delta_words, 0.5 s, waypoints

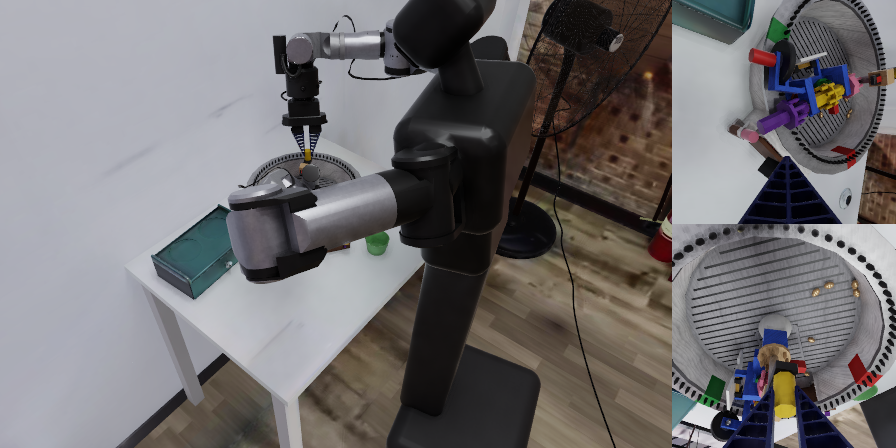R -76 856 1177, 3 97 -25, 99 0 10, 18. L -89 862 916, -9 76 65, 33 -59 74, 0. Camera 1044, 0 70 72, 100 -1 0

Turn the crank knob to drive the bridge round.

R left 41 near 14 tipaway 0 close 18 L right 0
